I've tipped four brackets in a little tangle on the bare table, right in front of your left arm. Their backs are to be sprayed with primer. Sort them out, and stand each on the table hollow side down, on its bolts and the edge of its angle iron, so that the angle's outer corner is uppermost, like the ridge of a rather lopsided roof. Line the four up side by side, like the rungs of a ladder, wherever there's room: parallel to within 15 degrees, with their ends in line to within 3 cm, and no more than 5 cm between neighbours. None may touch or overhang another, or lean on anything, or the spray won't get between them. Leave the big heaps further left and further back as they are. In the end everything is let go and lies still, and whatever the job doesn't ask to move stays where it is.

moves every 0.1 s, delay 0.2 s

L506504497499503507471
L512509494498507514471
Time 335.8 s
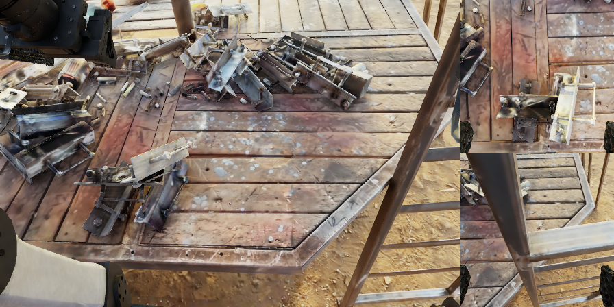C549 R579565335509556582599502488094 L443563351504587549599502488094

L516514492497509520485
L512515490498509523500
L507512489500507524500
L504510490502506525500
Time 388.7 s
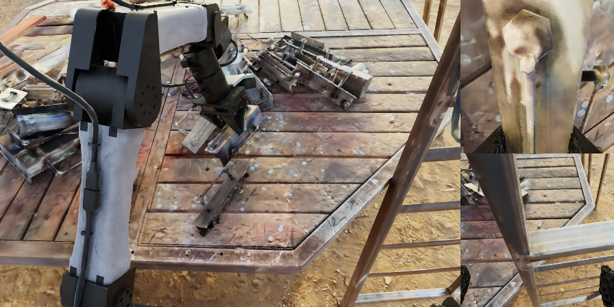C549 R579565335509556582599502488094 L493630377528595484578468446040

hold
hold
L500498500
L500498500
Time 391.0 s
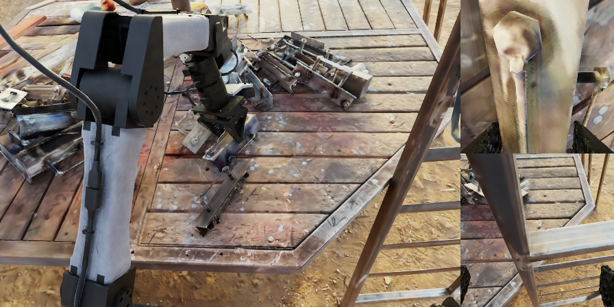C549 R579565335509556582599502488094 L492635377525595482578469446052

L491451509502500499500
L486453493499498493500
L478463474495496487500
L478475465493495487500
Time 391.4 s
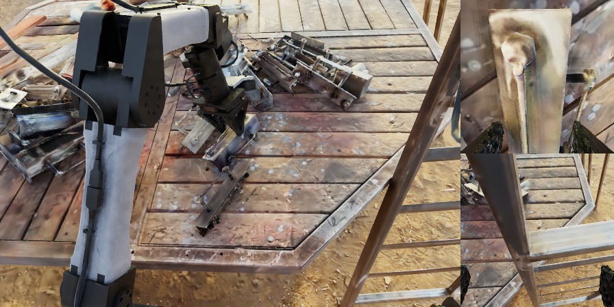C549 R579565335509556582599502488094 L492630380526595484577470444052

L482472464494495483473
L488468467498495479473
L493470473500496480486
L492470473501495478500
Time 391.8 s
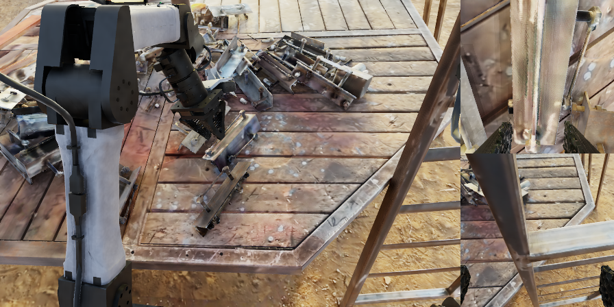C549 R579565335509556582599502488094 L483627370536591477577458452032

L491470474501495477500
L493474475501496479500
L492473475501495479500
L494473475501496479500
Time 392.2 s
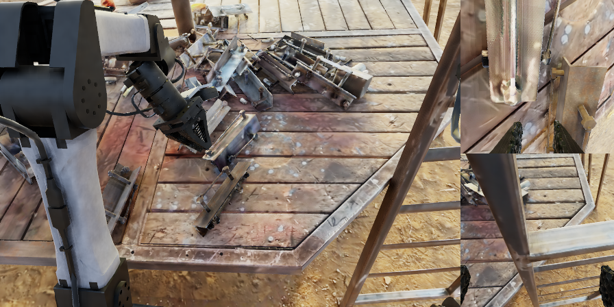C549 R579565335509556582599502488094 L478623359552582476571443459025

L493473473500496480500
L497475481501497484500
L499475480500498486500
L500475480499498487500
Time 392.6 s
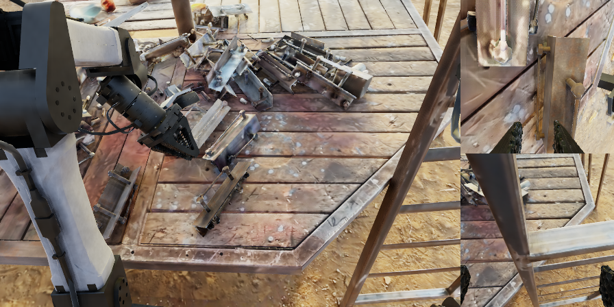C549 R579565335509556582599502488094 L474620353565573478564432463025

L499476478498497488500
L498476481498497489500
L499477482498497490500
L500478483498498490500
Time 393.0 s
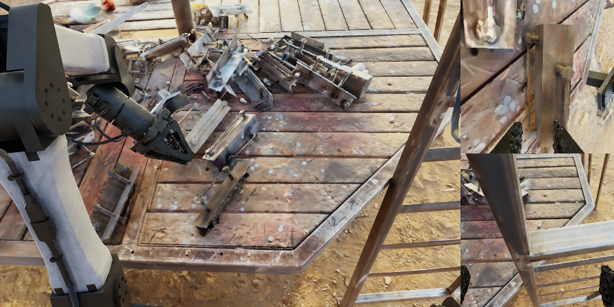C549 R579565335509556582599502488094 L472619350571567478558427464025

L500478483498497490500
L500478484498497491500
L501478485498497492500
L503479487499498493500
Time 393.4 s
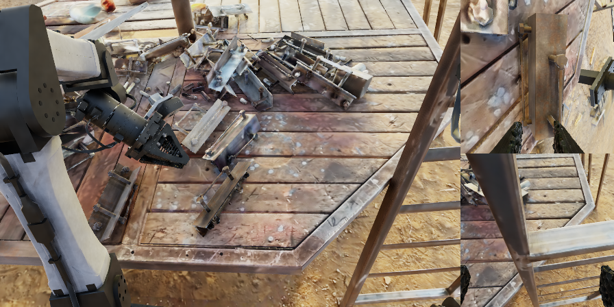C549 R579565335509556582599502488094 L471618346575562479554423466025

L504480489499498494500
L504481491498498495500
L504481492498497495500
L504482492498497495500
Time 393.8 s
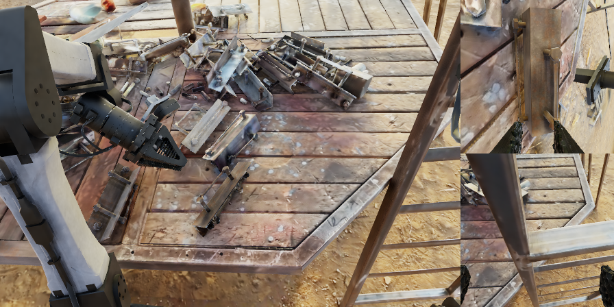C549 R579565335509556582599502488094 L470617345577561479552422466025

L503482492498497496500
L503484493498498496500
L502489495498499497500
L502495496
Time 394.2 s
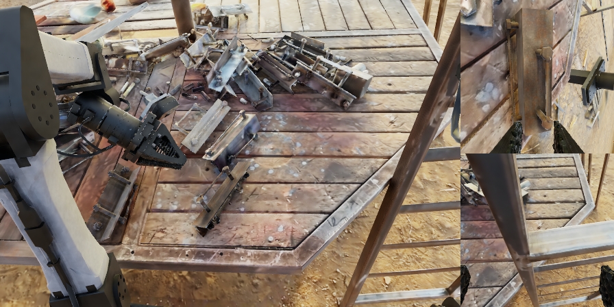C549 R579565335509556582599502488094 L471614344578559480551421466025

hold
hold
hold
hold
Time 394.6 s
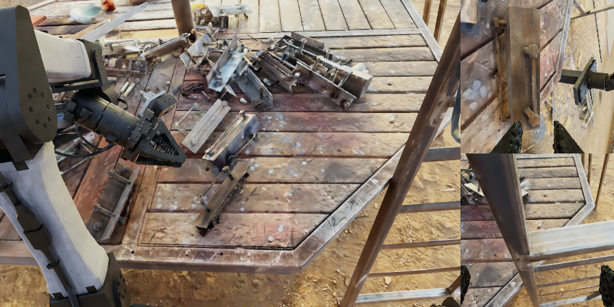C549 R579565335509556582599502488094 L471612343580556480549419468025

hold
hold
L499502501
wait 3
L512510499
L521517498501500501500
L527520499
L523514505504498502500
L519510509505497501500
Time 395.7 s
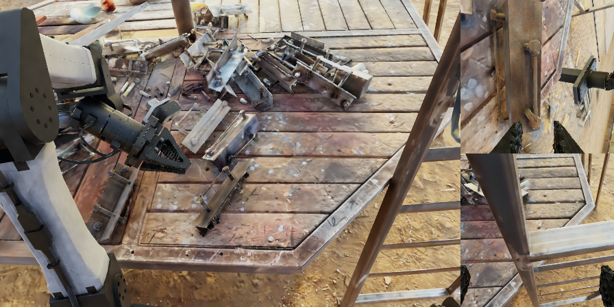C549 R579565335509556582599502488094 L474615340580556477549418470025

L516509510505496501500
L516510508504497500500
L516509507504498500500
L512505509504498500500
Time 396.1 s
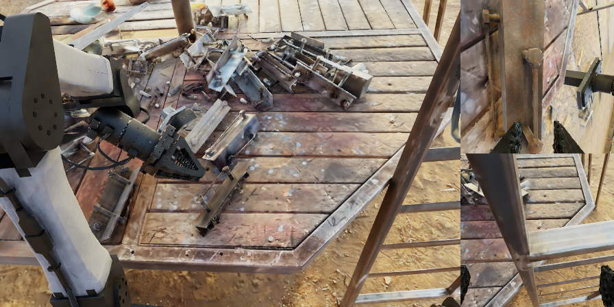C549 R579565335509556582599502488094 L479619339579557478550419470025

L510504508504498500500
L509504507504498499500
L510505505504498499500
L510506505504498499500
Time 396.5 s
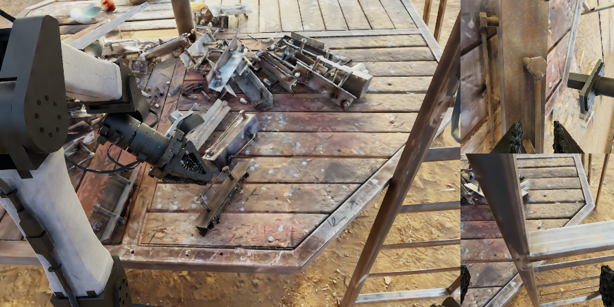C549 R579565335509556582599502488094 L482621339579558478551419470025

L509504506504499499500
L507501508504499499500
L506500509504499499500
L505499508504499499500
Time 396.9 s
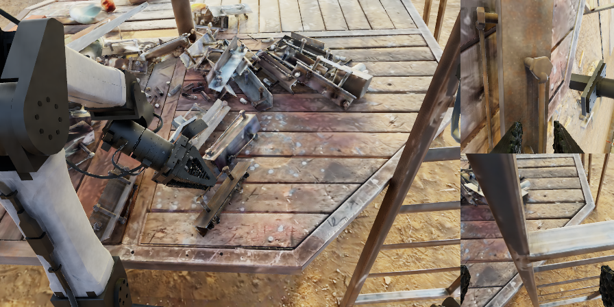C549 R579565335509556582599502488094 L483623338579558478551419470025

L505499508503499499500
L505499507503499499500
L504499506
L503499505
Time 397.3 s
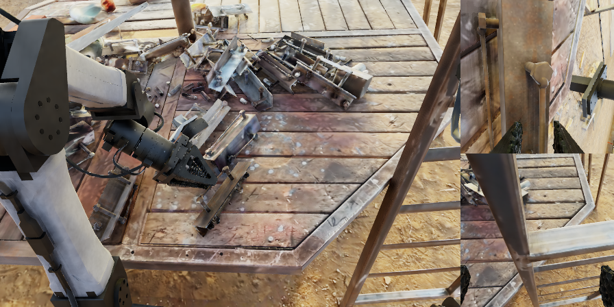C549 R579565335509556582599502488094 L484624338579558479551419469025

L501499503
hold
hold
hold
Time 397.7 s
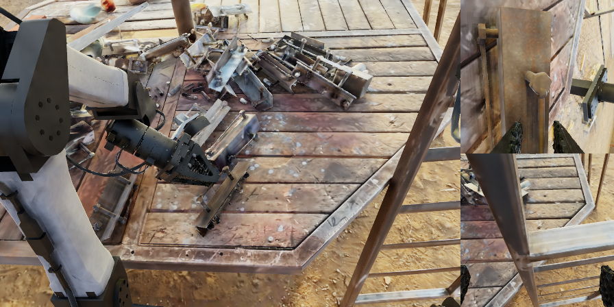C549 R579565335509556582599502488094 L485623340580558481550420468025

hold
hold
L500500500500500500475
L500500500500500500475
L500500500500500500492
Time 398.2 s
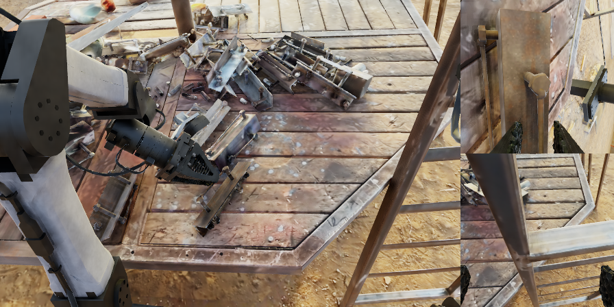C549 R579565335509556582599502488094 L485623340580558481550420468017

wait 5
L499496500
L499491500
L499483500
L499475500
L500461500
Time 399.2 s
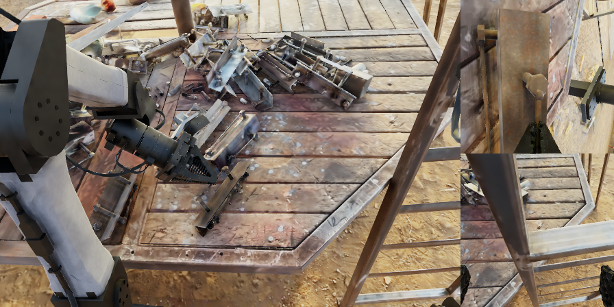C549 R579565335509556582599502488094 L485623340580557481551420469004

L502449500
L503455499498499497496
L503467495496499497496
L503480493494499497496
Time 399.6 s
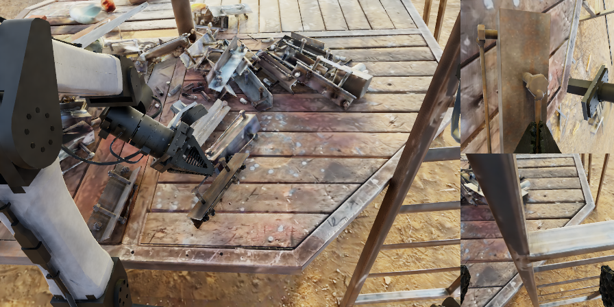C549 R579565335509556582599502488094 L484616341578561483553423464004

L503485493493499497496
L504485496495499497496
L504486497496499497496
L504487498497499497496
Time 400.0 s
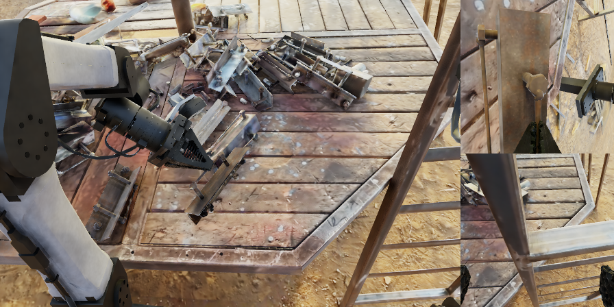C549 R579565335509556582599502488094 L484613340577561483553423465004

L503489499497499497496
L503491499498499497496
L503493500499499497496
L503496500
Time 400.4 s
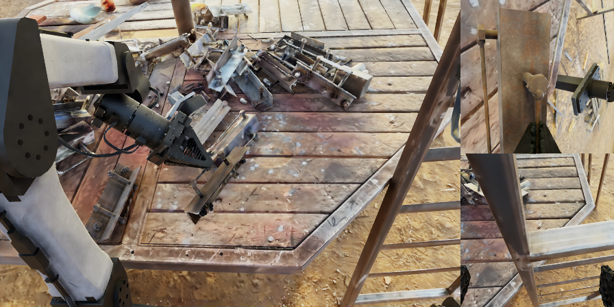C549 R579565335509556582599502488094 L484611340577560481553422467004

L502497501
L501498501
hold
hold
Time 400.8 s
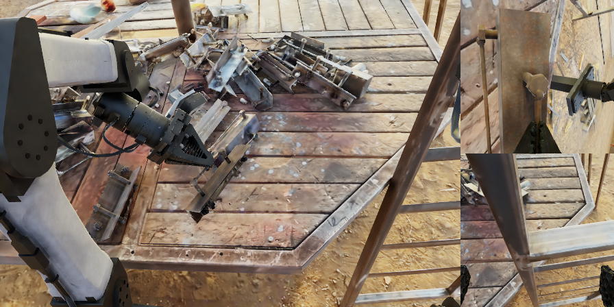C549 R579565335509556582599502488094 L485610340579558481551420468004

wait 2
L505500503504500507496
L511499506509500513496
L515500510514500519496
L514504516517499523496
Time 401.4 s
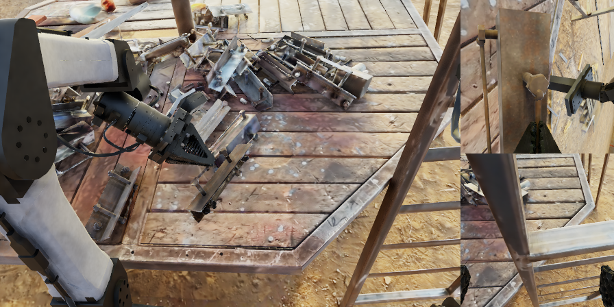C549 R579565335509556582599502488094 L486609339578559481552421467004

L510510523518497526496
L509512529519495527496
L508512533522495527496
L508510537524494527496
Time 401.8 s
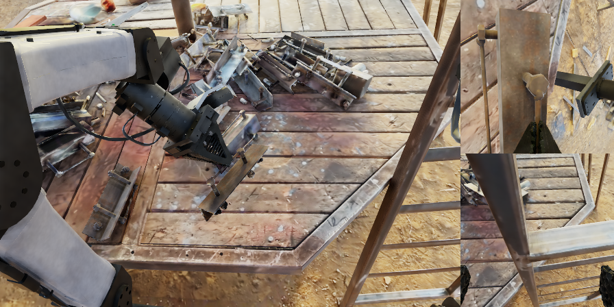C549 R579565335509556582599502488094 L494607337566573483562434457004

L508508539526494527496
L509505542528494526496
L509505544529494526496
L509506546530494526496
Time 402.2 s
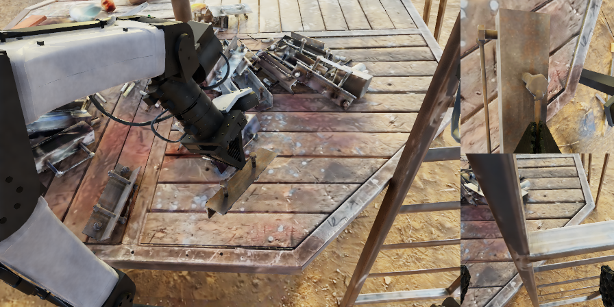C549 R579565335509556582599502488094 L499609337547588490573455449004

L509508549530493526496
L510511550530493527496
L510512551531493527496
L510510551532493527496
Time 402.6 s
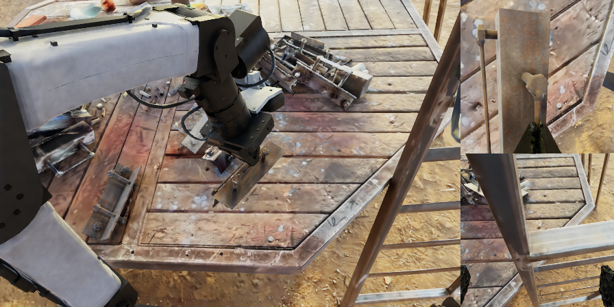C549 R579565335509556582599502488094 L504609339528596503578479441004

L510508551532493526496
L509506551533493527496
L507506549533493528496
L505505547534494529496
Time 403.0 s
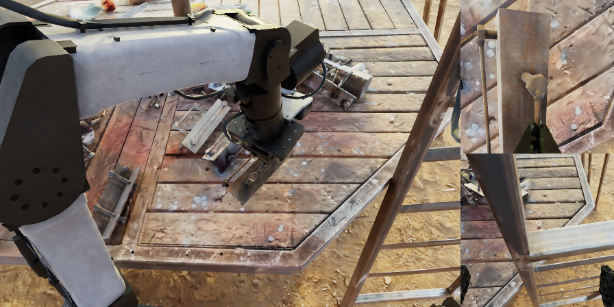C549 R579565335509556582599502488094 L511613342508598517578504437004

L504505546534494529496
L502504545535495530496
L503503545535495530496
L502501544536496531496
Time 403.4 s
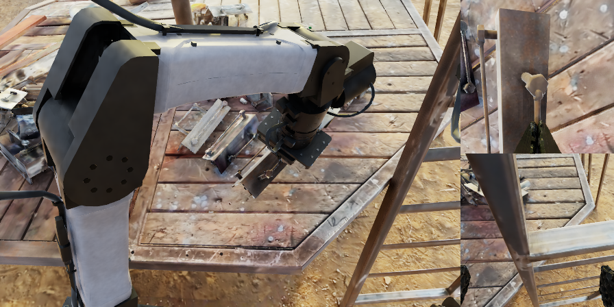C549 R579565335509556582599502488094 L517617346490595531574528439004

L498504541533497526496
L492505538530498522496
L487504534526498518496
L488502534525499516496
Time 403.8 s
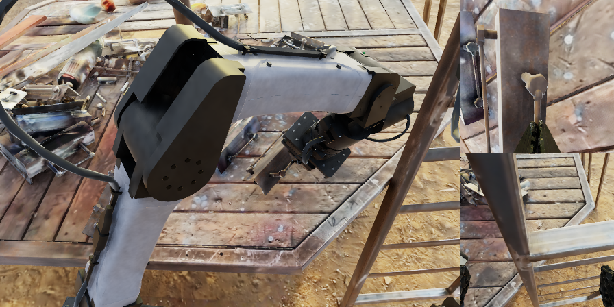C549 R579565335509556582599502488094 L523622350473586542568548444004

L489500532524500514496
L491500531523500513496
L492501530522501512496
L492504529521501512496
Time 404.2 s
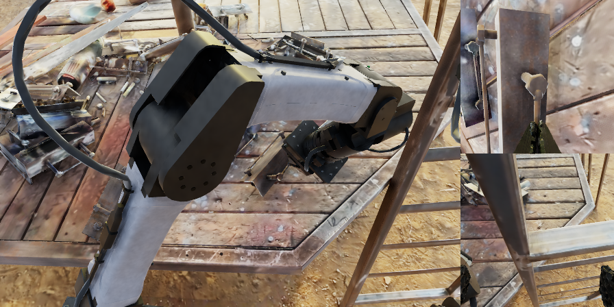C549 R579565335509556582599502488094 L522625351468583545566554447004

L492506529521501512496
L491506529521501512496
L491505528521501512496
L490503528521501512496
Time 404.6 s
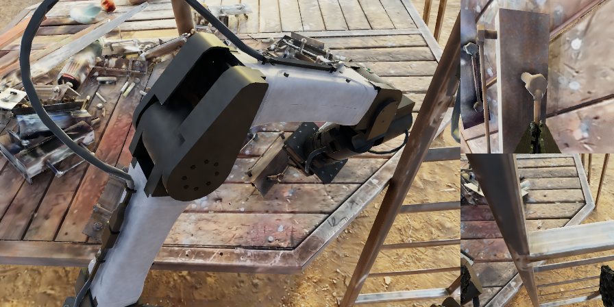C549 R579565335509556582599502488094 L522626351468583545566554448004

L489501527521501512496
L488501527521501513496
L488501527521501513496
L488500527521501513496
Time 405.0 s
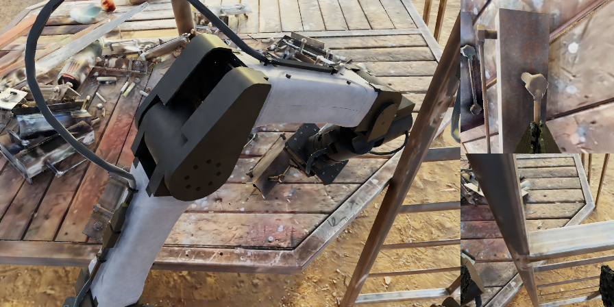C549 R579565335509556582599502488094 L523627352468583546567554448004

L489498526520501512496
L490491524518502510496
L491489522516501508496
L492488519514501508496
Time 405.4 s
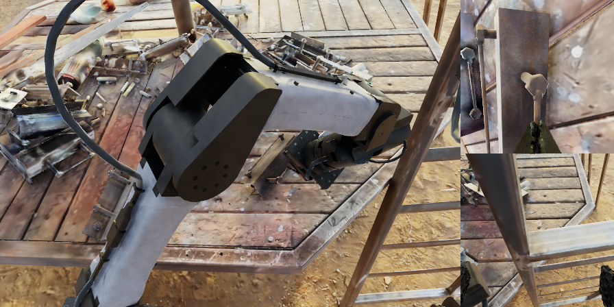C549 R579565335509556582599502488094 L522630353465579550564559451004

L493487517512501507496
L494486514511501506496
L494486512509501505496
L495486511508501504496
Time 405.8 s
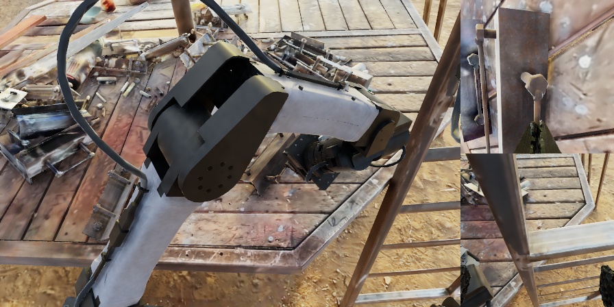C549 R579565335509556582599502488094 L521630355463576554562563454004

L496488508506501504496
L496490506505501503496
L497492504503500502496
L498494502
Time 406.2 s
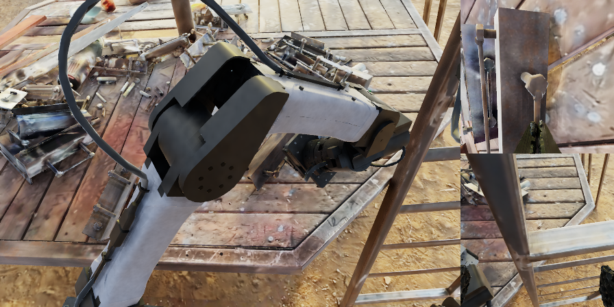C549 R579565335509556582599502488094 L521629357461571558560568457004

L499496501
L499497500
L500497499
L500497499
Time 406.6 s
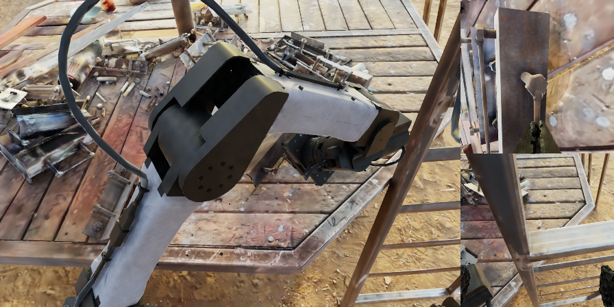C549 R579565335509556582599502488094 L520628358461570560559569458004

L500497499
L501497500
L501498500
L502498500
L502498501
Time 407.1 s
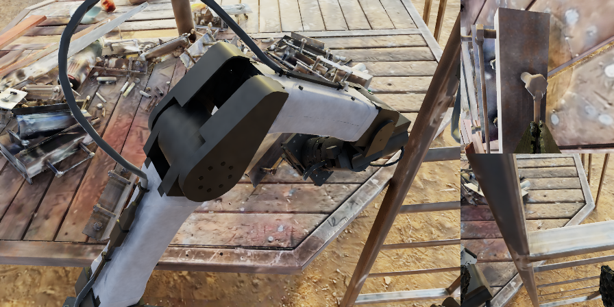C549 R579565335509556582599502488094 L520628358460569560558570458004

L502498500
L502499500
hold
hold
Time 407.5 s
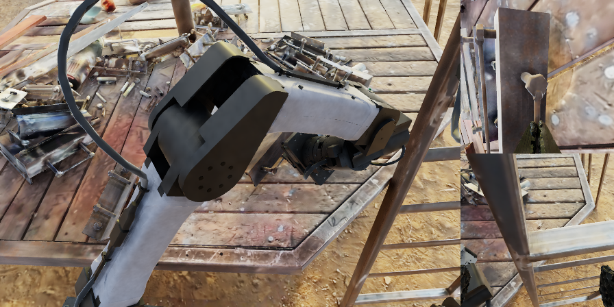C549 R579565335509556582599502488094 L520627358460569560558570458004

L500505500
L501510500
L501516500
L501522499
L501527497497500499496
L500532493495500499496
L498531493495500500516
L498529493495500500516
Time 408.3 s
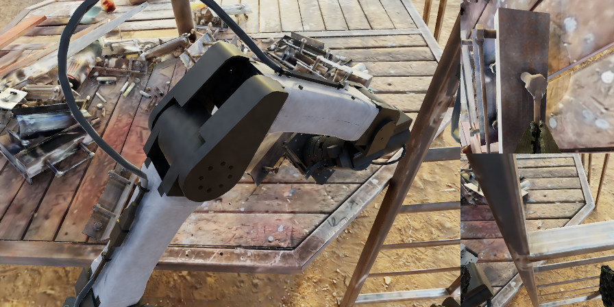C549 R579565335509556582599502488094 L521628358461570560559569459004

L499526494495500500513
L499527493494500500500
L499527493495500500500
L499527493495500500500
